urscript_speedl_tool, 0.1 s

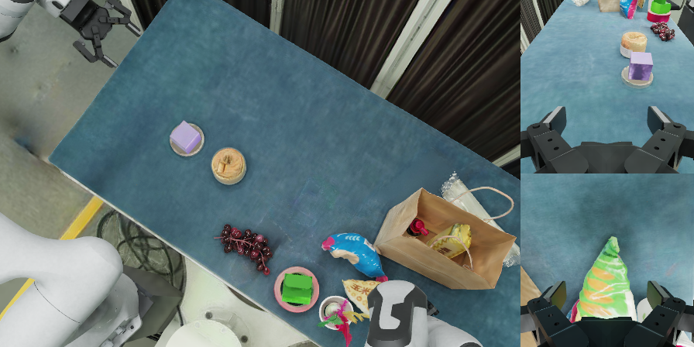R 291 1299 -40, -14 97 17, -73 1 -68, 85. L -309 1243 569, 71 54 -46, -54 -1 -84, 85. Camera 1377, 0 98 22, 100 0 0

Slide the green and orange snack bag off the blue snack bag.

speedl(in_tool([0.006, 0.002, 0.066, 0.00, 0.00, 0.00]), a=5) # right
rq_move(1) # right
speedl(in_tool([0.000, 0.000, 0.000, 0.00, 0.00, 0.00]), a=5) # left
rq_move(0) # left
